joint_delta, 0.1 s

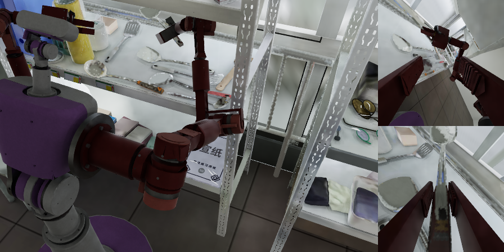R joints -11 86 69 -80 39 77 -30, 816 -24 121, 61 56 -56, 77 -58 26, 22. L joints 12 98 -89 -121 -52 103 -49, 549 175 231, 49 -85 -22, -41 -44 80, 52. Base. Head 0 46. Camera -345 -619 867, 64 28 -71, 40 -92 0

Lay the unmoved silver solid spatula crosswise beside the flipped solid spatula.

R521506535583526527394478 B500500500 E500500
